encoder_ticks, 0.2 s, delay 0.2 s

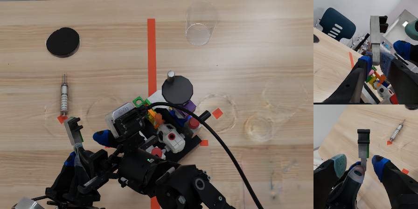R joints 6 10 -43 110 39 -12 -44, 257 108 218, 47 76 -45, 56 -65 -52, 36. L joints 27 -15 17 81 -37 -25 -50, 244 130 177, 96 -15 24, -27 -73 63, 10. Camera 129 -4 816, 30 -1 -95, -4 -100 0
2121,2167,1559,3294,2495,1907,1551,36,2358,1883,2243,2973,1625,1763,1474,10

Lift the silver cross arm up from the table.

2122,2168,1558,3294,2495,1906,1552,36,2357,1881,2241,2974,1624,1771,1464,0
